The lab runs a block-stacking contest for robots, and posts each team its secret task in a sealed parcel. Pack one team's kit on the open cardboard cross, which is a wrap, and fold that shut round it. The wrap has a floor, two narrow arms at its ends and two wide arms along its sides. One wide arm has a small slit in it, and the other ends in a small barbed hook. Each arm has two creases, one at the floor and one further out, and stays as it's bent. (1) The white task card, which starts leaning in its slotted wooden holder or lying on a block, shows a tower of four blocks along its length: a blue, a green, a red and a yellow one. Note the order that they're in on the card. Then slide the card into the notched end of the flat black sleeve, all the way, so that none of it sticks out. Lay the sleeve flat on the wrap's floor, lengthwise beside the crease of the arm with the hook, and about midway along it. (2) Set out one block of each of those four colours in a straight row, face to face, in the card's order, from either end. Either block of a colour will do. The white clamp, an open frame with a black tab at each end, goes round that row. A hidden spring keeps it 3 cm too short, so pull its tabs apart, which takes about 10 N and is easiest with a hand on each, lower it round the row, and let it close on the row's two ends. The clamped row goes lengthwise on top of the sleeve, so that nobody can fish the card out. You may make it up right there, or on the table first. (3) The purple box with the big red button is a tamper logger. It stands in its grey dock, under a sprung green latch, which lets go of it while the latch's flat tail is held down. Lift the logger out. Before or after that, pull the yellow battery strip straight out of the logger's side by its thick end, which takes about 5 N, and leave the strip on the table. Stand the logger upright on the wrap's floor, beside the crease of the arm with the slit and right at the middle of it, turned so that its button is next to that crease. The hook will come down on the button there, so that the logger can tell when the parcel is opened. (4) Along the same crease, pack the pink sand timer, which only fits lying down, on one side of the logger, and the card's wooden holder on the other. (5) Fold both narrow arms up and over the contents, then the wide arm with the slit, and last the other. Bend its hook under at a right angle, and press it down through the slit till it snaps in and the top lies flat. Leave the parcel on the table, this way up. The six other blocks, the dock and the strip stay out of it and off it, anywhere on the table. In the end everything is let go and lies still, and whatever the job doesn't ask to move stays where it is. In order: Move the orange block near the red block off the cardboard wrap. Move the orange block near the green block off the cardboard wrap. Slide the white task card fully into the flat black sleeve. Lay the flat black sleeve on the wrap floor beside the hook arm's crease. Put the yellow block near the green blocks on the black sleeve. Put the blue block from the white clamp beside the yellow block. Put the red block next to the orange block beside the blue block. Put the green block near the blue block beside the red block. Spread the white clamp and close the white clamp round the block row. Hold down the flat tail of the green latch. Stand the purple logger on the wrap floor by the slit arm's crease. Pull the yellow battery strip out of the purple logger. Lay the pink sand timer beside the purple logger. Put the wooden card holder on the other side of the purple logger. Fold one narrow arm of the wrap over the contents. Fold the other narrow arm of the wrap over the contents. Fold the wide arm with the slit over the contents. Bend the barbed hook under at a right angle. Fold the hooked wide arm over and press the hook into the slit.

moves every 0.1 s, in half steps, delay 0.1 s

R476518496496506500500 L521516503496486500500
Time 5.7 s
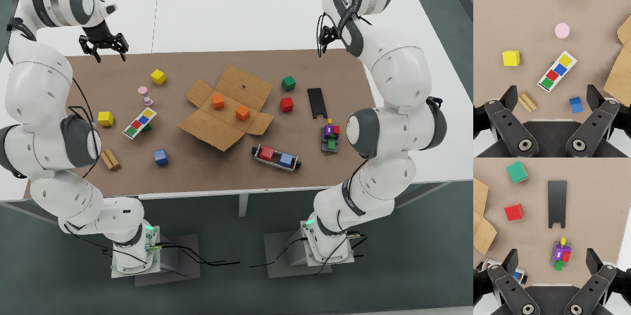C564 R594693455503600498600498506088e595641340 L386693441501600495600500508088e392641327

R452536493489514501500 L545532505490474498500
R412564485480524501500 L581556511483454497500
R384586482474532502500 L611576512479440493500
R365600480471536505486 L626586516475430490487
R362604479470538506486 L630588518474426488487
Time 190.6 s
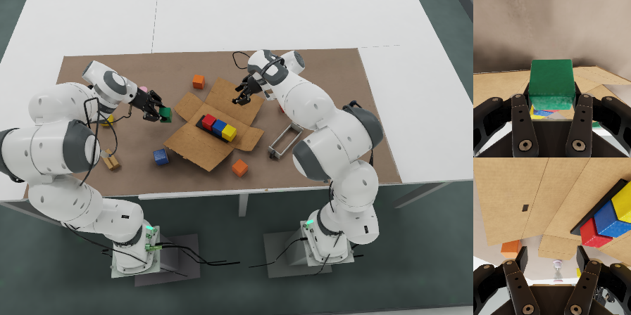C564 R501746447436576510485500401067e561648334 L427754425561579496506500600050e393641325

R647530567500438482500 L666500534499576498490
R655536564499438480500 L646498533501568497490
R658538562498436479500 L627498531501560497490
R662542551498436479500 L577496524500540496490
R664544542496438479500 L538494517500524496490
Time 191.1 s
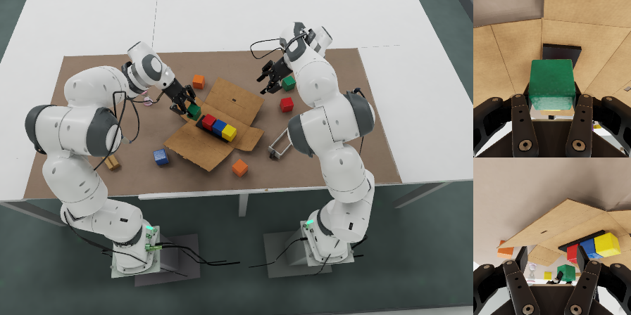C564 R529745457437577489523505403067e562655352 L456754428553580472546501589050e401647341

R664548519496440479500 L508492512500514496490
R666548502495440480500 L496488504500508496490
R669546481496442482500 L494486501500506496490
R668544466495444485500 L493486499500506496490
R651540463493452486500 L494488501500504496490
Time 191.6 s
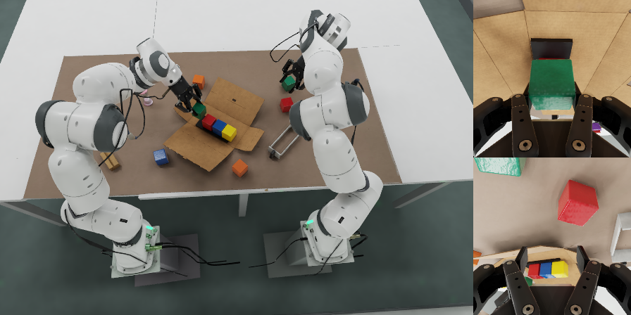C564 R558749458449581470557506418067e566664368 L460755430552580469551501586050e403649345

R633534463492460488500 L496492500
R589526476492474488500 L500496500
R555522486492484488500
R532518493491492487500 L505500497
R522516496489494487500 L505500497
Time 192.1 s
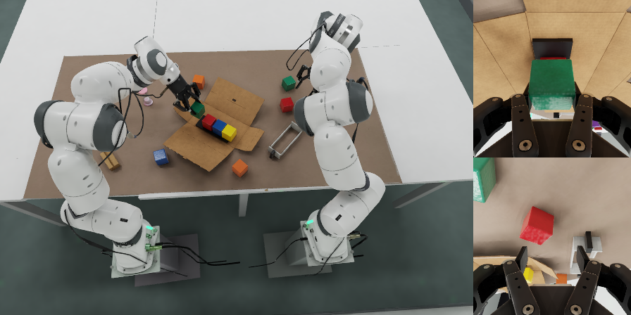C564 R575752454455582463571507430067e570666372 L459753430552579468553500585050e402649345

R521518494489494487500
R521518494489494487500
R519518497490496489500
R514514502494500492500
R511508504
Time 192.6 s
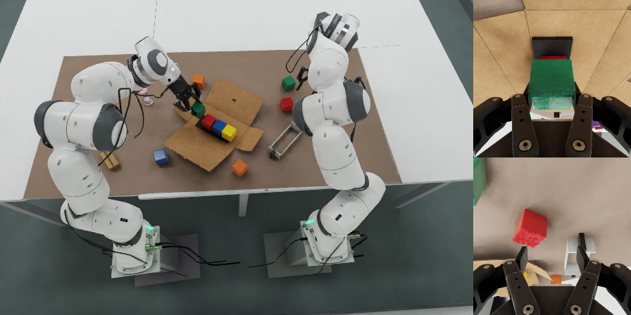C564 R577753453460582459574502432067e569668373 L459753430552579468553500585050e402649345

R505500502
R500492500
R497490499
R495490498
R495492498
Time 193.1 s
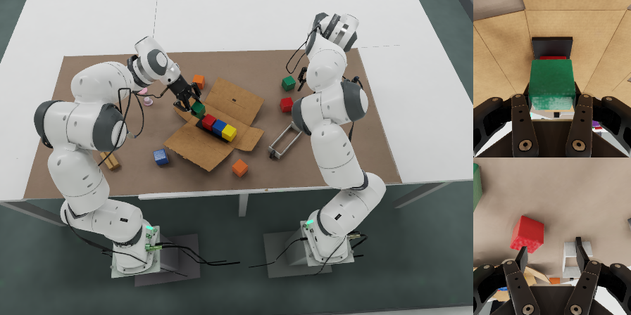C564 R579755453462582458573499432067e569670375 L459753430552579468553500585050e402649345

R496492496
R496494496
R496494496
R496498496
R497502495
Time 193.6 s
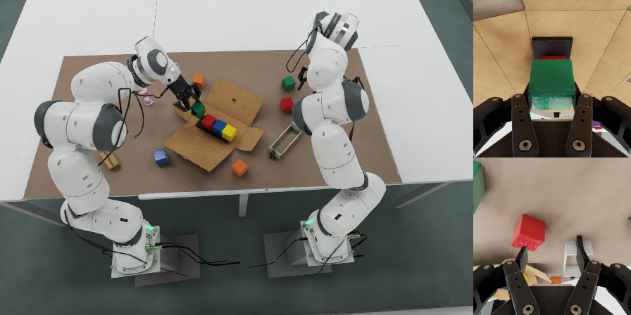C564 R578753454462582458573500432067e569669375 L459753430552579468553500585050e402649345

R497504495
R499506494
R500504496
hold
hold
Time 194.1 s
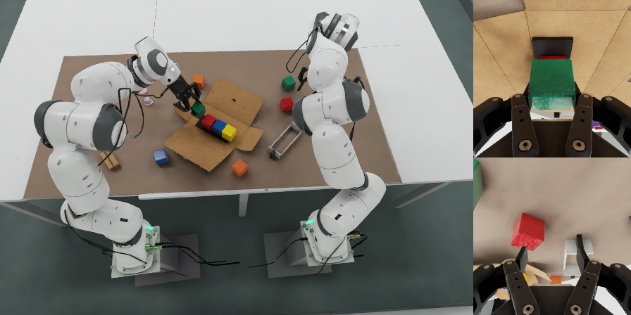C564 R578754453461582458573499431067e569669374 L459753430552579468553500585050e402649345

hold
hold
hold
R502502504
R502502504
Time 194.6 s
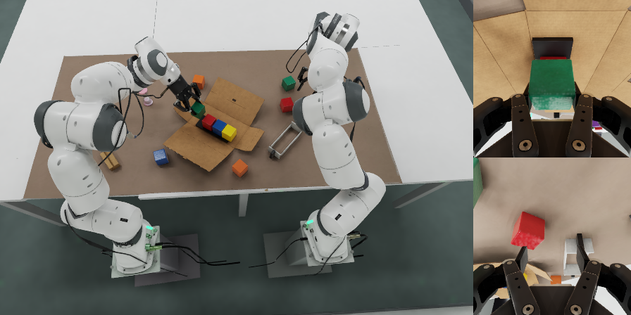C564 R578753453461582458573500431067e569669374 L459754430552579468553500585050e402649345

hold
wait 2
L500522500
L502546499
L504566498
L506582499
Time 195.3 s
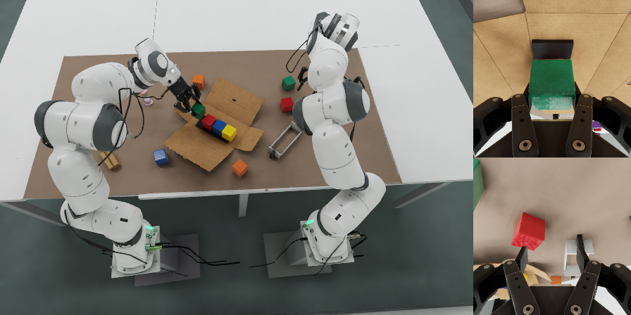C564 R578754453461582459573500431067e569669374 L459756430553579469551500586050e402650346

L511574499
L514562497
L512540501
L508520503
L504508504504506498490
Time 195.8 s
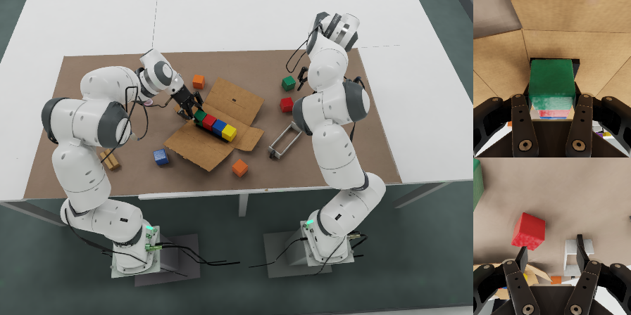C564 R578754453461582459573500431067e569669374 L460767429553579468550501586050e403652349

L504504504504506498490
L504504504504506498490
L504504504504506498490
L503504505
L502504504
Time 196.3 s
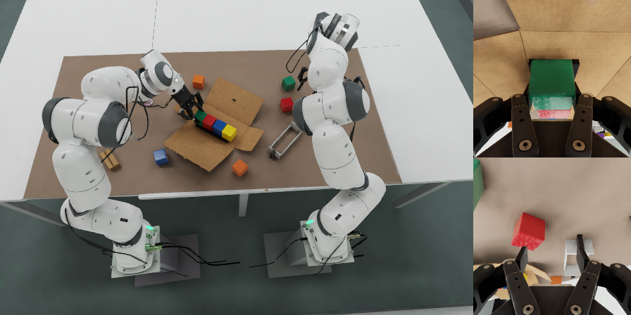C564 R578754453461582459573500431067e569669374 L461767429552579468552500586050e403652350

L502504504
L500504504
L500504504
L500502504
L500502504
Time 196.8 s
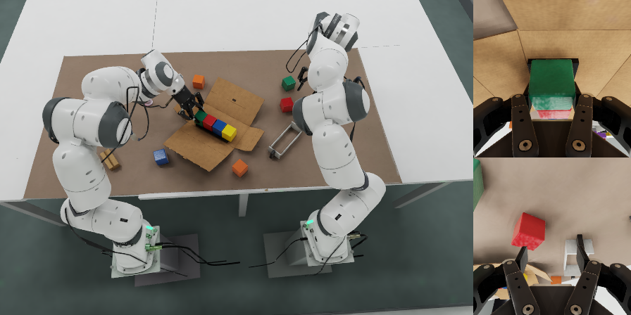C564 R578754453461582459573500431067e569668373 L461767429552579468553499585050e404652350

R497502450500496500500 L499502503
R492502399 L500500500
R487502352501492502500 L500500500500500500517
R475496323501492506500 L500500500500500500517
R472492358500496509476 L500500500500500500517
